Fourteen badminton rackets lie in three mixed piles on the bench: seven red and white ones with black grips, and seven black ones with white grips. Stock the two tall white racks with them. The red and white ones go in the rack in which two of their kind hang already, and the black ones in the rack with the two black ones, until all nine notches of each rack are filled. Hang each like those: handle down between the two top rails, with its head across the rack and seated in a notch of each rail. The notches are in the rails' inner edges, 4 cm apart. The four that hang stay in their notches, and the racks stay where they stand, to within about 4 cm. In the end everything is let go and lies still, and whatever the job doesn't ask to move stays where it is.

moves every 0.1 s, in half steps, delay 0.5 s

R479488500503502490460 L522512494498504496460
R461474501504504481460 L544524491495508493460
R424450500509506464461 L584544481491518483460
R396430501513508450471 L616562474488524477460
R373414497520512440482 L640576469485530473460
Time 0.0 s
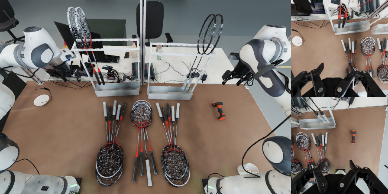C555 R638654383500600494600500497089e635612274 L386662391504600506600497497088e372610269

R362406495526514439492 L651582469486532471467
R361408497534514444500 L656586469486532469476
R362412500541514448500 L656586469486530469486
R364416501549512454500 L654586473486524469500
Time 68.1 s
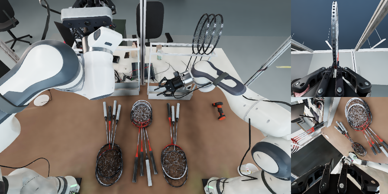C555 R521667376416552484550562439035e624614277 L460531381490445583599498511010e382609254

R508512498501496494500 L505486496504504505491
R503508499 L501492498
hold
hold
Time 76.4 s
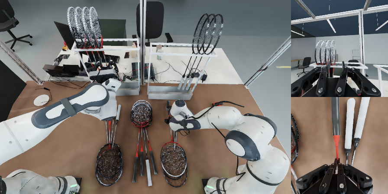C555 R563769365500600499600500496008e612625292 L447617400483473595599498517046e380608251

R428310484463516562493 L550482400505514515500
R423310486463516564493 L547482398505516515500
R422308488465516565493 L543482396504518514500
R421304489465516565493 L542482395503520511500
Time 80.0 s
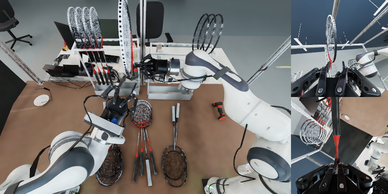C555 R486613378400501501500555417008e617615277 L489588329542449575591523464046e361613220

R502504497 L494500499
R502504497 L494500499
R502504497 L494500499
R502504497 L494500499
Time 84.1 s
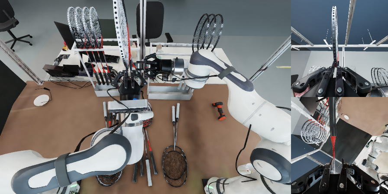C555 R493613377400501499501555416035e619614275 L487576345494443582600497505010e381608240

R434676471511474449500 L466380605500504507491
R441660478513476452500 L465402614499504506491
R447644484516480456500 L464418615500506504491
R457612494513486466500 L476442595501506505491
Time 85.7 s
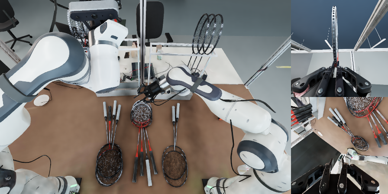C555 R489670363421555474557550435035e613620284 L465530385491445583600498510010e385610261

hold
hold
hold
hold
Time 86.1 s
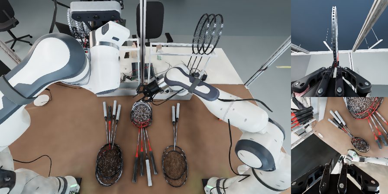C555 R487672365421557475557550435035e612621285 L467528383493443582600500508010e386610261

hold
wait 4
R504514493503498495493 L496524511498502499491
R504530489504496489493 L492546523
R503558479506492481495 L483572541497502501491
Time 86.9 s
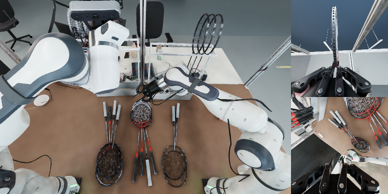C555 R487672365421557475557550435035e612621286 L467528383493443582600500508010e385610261

R501580470508490474500 L477592552495502501491
R499604462513486468500 L468604565492502502491
R499622458515482465500 L461608572492502502491
R496630454520478465500 L454612580490502501491
R497632452522476466500 L452614588489502499491
R497630450527474469500 L452614592486502497491
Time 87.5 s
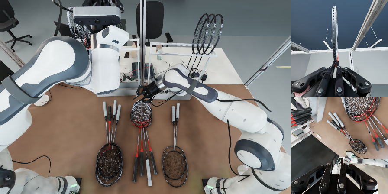C555 R488676363426562475561548437028e611621285 L466534387494444583600500508010e385610261

R498628448529470473500 L454614596486502497491
R500624443532468472500 L457614600483500497491
R505622438532468472500 L459616601481500496491
R512618431533470470500 L460616599479502497491
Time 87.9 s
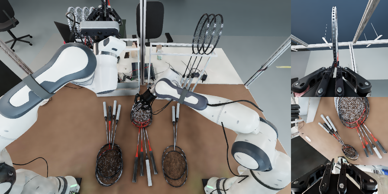C555 R487692356441576474575541448028e608622285 L461550399495448585600502507010e383610262

R518614425532472468500 L461616597477502496491
R526608418530478464500 L458616594475502495491
R530602416529482461500 L457618591473500494491
R531600421527484465500 L458620589472500493491
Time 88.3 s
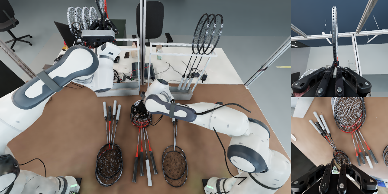C555 R486711347457588479587534465028e603624284 L453568413495456589600502507010e383610265

R532600428526486467500 L459620587470500492491
R530604443521490471500 L463616578470500492491
R528610456518492476500 L466612568470500492491
R524612474513494482500 L474604554473500494491
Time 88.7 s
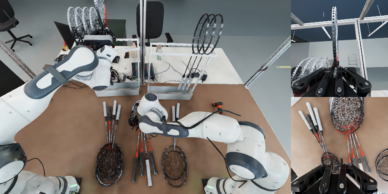C555 R486728335476596489596522483028e598624280 L446586428495467594600503506010e382612271

R519614488511496485500 L478600543474500497491
R516608500506498490500 L487588532480500498491
R512602507504498493500 L490582522485500498491
R510582510 L495566513489498499491
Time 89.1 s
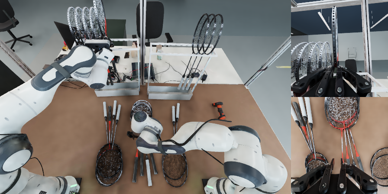C555 R489742322493600500599507493028e593625276 L439606439494481598600502506010e382614277

R509566512 L499556506492498498491
R507540511 L500534504
R506522510 L499518502
R504510509 L499506502
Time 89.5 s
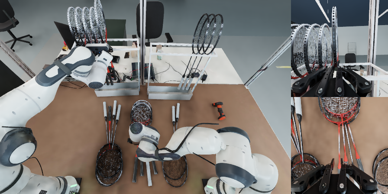C555 R491757318499600504600501495028e587629276 L435621445494492600600501506010e381616281

R504506509
R503506506
R501506505
R501504503
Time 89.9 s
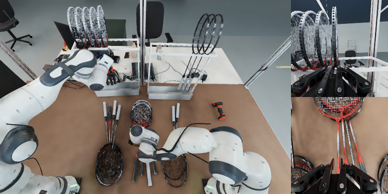C555 R491766318500600504600500495028e584633278 L435629446495496600600502506010e381616282

R499504502
hold
hold
hold
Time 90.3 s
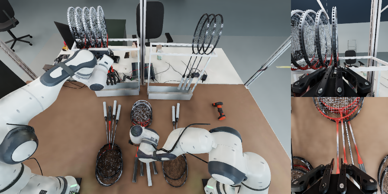C555 R492767319501600505600500495028e583634278 L435629446495497600600502506010e381616282

hold
hold
hold
hold
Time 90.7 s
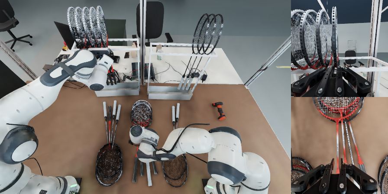C555 R492767319501600506600499495028e583634278 L435629446494496600600501506010e381616282

hold
R501516503 L501498503500500500519
R500532509500502500500 L501498503500500500519
R500546512 L500498491500500500518
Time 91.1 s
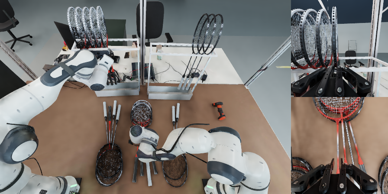C555 R492767320501600506600499495028e583634278 L435629446494497600600500506010e381616283

R497554514500504500500 L503500479500502500509
R495552513 L503500463
R492546509 L502502448
R492530507 L499502428
R491516504 L497502413
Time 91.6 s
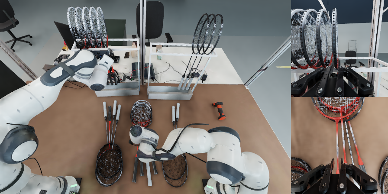C555 R492769320501600505600499495028e582635278 L434629446493496600600500507024e381616282

R494504503 L497500397502498501500
R495500501 L496500387503498502500
R496498502502502501473 L497498381510496503518
R497500501502502501473 L496496378512494502518
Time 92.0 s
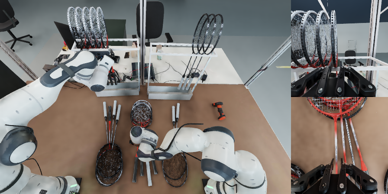C555 R493777321502600505600498494028e579639280 L436629443494497600600500506029e381615280

R497500501502502501476 L499490377518494505515
R500500500501502503486 L502486379521494507506
R500476500501502503493 L505478383527492509500
R502452501500500500493 L505474386531492511500
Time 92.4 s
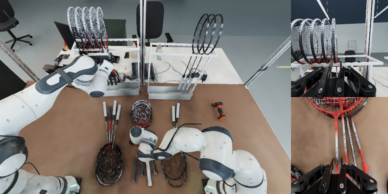C555 R492778321502600505600498494026e578640281 L438629432494496600600501506030e380612271

R504404500499498502493 L509472388534492513500
R506360501501496503493 L511470391534494513500
R516324504501490505493 L513470392532496512500
R528304504500482509493 L517468394531498511500
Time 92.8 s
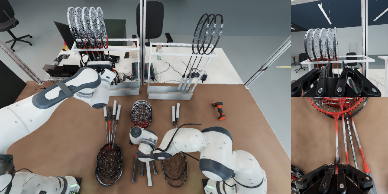C555 R491778322501600506600499494008e578640280 L439627418490488599599504511047e380609260

R539302508499470518493 L518466395528500511500
R549308512499460522493 L522466397526504510500
R556316518500452528493 L524466398524506511500
R555322520502448533493 L525468399521508512500
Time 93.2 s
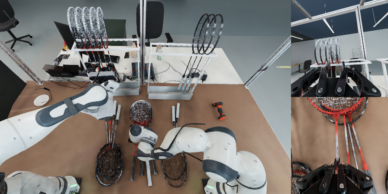C555 R489768324498600508600502493008e582636279 L442623403485472595598508517047e380608251

R550324522504446537493 L529468401516510512500
R544324523508446539493 L531468401515512511500
R542326524509446540493 L533468402512514511500
R537326524511444541493 L533468402511514513500
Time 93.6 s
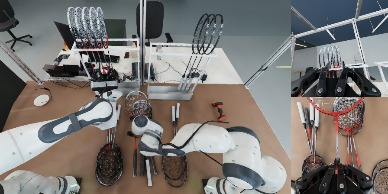C555 R488739329487599511599512506008e594624274 L446619389486459590597511521047e379608245

R533328523511444541493 L535470403508514514500
R529328521514444540493 L536472405506516513500
R520324525515446543493 L537476406504516514500
R511320529517446547493 L536476408504516514500
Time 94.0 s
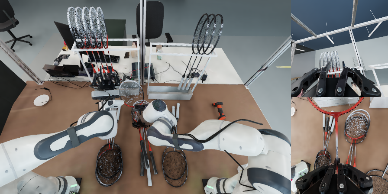C555 R493712337467594507591530530008e609615268 L452615377491453588597514518047e378608237

R501318535521448551493 L536478408504516514500
R493318540525448553493 L535478410502516513500
R487320543529450558493 L535480410502516513500
R480322544531452559493 L533480410502516513500
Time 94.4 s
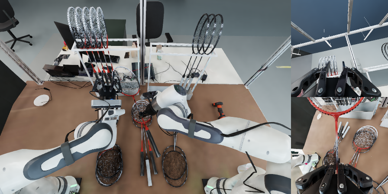C555 R497687344447585503573544553008e618611262 L459610363498448586598518512047e375610229

R473328547533456563493 L533480410500516512500
R467334550535458564493 L533480410500516512500
R465344554540462562493 L533480410500520509500
R464352555546464561493 L533480410498522508500
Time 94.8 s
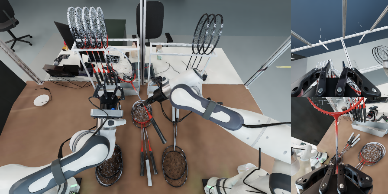C555 R498661351428569498548551571008e622610261 L466606351508446584597523506047e371612221

R465366554552466558493 L529480413495528504500
R465376549556470555493 L527480416493532500500
R470396545564474550493 L522480430491536495500
R472412541568478546493 L518480441489538491500
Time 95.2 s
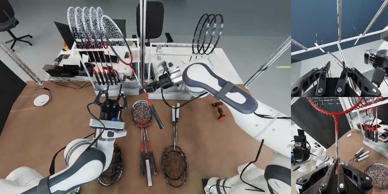C555 R496637359412547493519548585008e622611265 L472603338517445582596528499047e366614215

R477432533572484539493 L523472472489538491500
R480448528574488535493 L530464496489534491500
R483462522576494532493 L534460524490526494500
R483472522577500530493 L538458542491518495500
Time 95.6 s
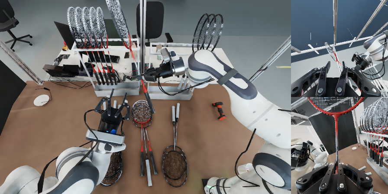C555 R492621367404526490498528596008e619613272 L479599325528446579594530487047e361617211

R484478521574504528493 L541466549492514498500
R486482517570506526493 L540472551493512500500
R491486511557506521493 L538480547493510500500
R496486507545504519493 L532480541495508501500
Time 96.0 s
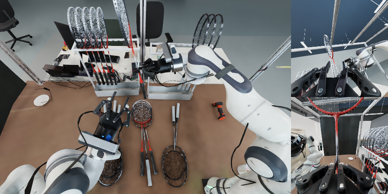C555 R489615372402515490489493599008e616616277 L482595319538447576592526472047e356618210

R499484502529502514493 L524486530495508501500
R501482498518502513493 L518490522496508502500
R502480497512502511493 L512494516497506501500
R500480496508502509493 L506496513497506501500
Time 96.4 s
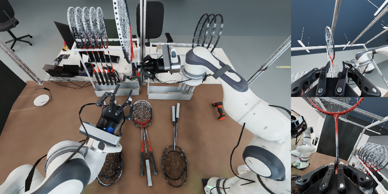C555 R486614376400508495492459591008e615616278 L486590324540447575592524468047e358615215

R501480494507500508493 L505496512497506501500
R501480494506500510493 L505494512497506501500
R503482495505500507493 L505496512497504501500
R505488496504500505493 L504498509
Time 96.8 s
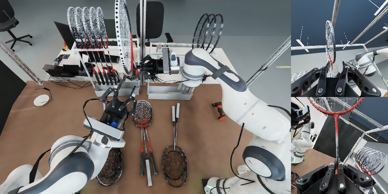C555 R486615377400505497495447585008e615616278 L488588327540448575591523467047e361614218

R506494497 L504500505
R505498496
R502500497
R502500497
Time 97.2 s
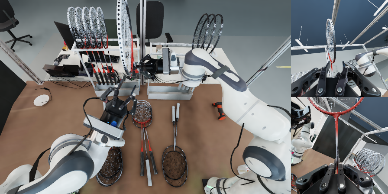C555 R485613377400503497496446584008e615616278 L489588327542448575591524466047e361613218

hold
hold
hold
hold
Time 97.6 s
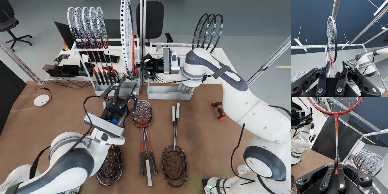C555 R486612377400501497497444583008e615616278 L489588329542449575591523465047e361613219

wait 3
L499498502500494496500
L500496507500486488500
L504494514499474481500
L509494521500462477500
L513496530499456474500
L513498537499454474500
L513492554496456475500
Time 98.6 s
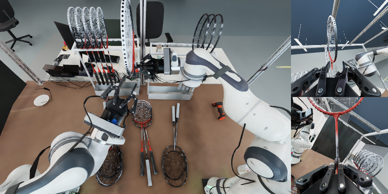C555 R486612376400501497497444583008e616616277 L489588329542449575591523465047e362613220

L511484566495458476500
L508478571493468484500
L504478569492476491500
L499486550493484496500
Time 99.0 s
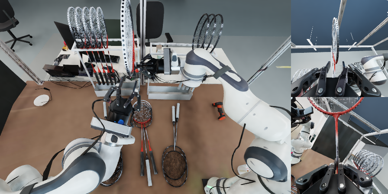C555 R486612376400501497497444583008e616616277 L489585329523443579597511479047e368611223

L497492526497488498500
L496498507498490499460
L497500498497490501460
L496502495499492502460
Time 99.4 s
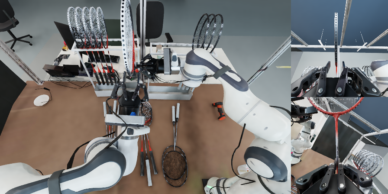C555 R486612376400501497497444583008e616616277 L491583336505442581600500494047e377609234

L495504497499492502466
L496506500497492501476
L496506502497494501486
R503500499500500500527 L499506502497496501490
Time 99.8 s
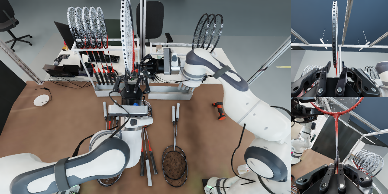C555 R486612376400501497497444583008e616616277 L492581342502443582600498496039e380608238

R504500500500500500527 L498506503498498499491
R530500501500500500526 L493482512500498500491
R552500502500500500515 L489450519
R594516494492500493506 L481404533503496499491
